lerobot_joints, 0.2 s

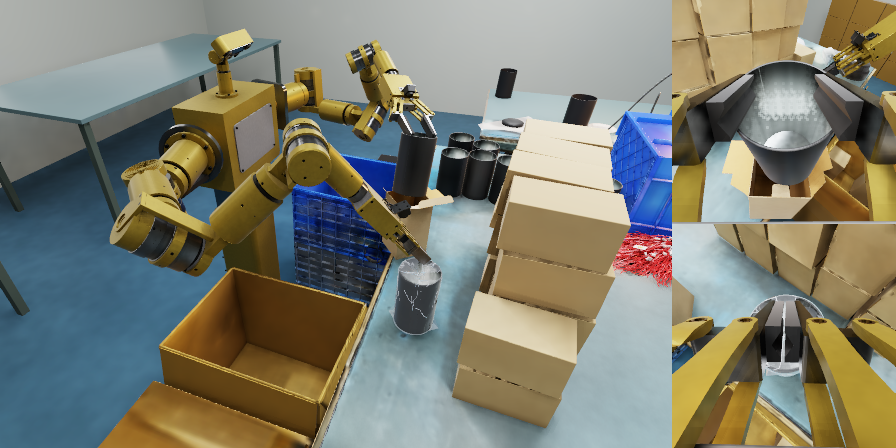R joints 10 34 35 -71 83 94 -6, 635 -379 198, 53 37 -76, 57 -82 0, 2. L joints -4 97 -50 -75 -42 79 -35, 563 -81 343, 54 -77 -35, -77 -61 16, 52. Camera 695 -1071 736, -28 78 -56, 94 34 0
{"right_j1.pos": 10.1, "right_j2.pos": 33.8, "right_j3.pos": 35.4, "right_j4.pos": -70.6, "right_j5.pos": 83.2, "right_j6.pos": 93.7, "right_j7.pos": -6.2, "right_grip.pos": 2, "left_j1.pos": -4.0, "left_j2.pos": 97.3, "left_j3.pos": -49.6, "left_j4.pos": -75.1, "left_j5.pos": -41.5, "left_j6.pos": 78.5, "left_j7.pos": -35.0, "left_grip.pos": 57}

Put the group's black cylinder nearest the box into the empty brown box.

{"right_j1.pos": 10.1, "right_j2.pos": 33.8, "right_j3.pos": 35.4, "right_j4.pos": -70.6, "right_j5.pos": 83.2, "right_j6.pos": 93.7, "right_j7.pos": -6.2, "right_grip.pos": 4, "left_j1.pos": -2.8, "left_j2.pos": 97.3, "left_j3.pos": -49.2, "left_j4.pos": -75.6, "left_j5.pos": -41.2, "left_j6.pos": 78.5, "left_j7.pos": -35.1, "left_grip.pos": 100}
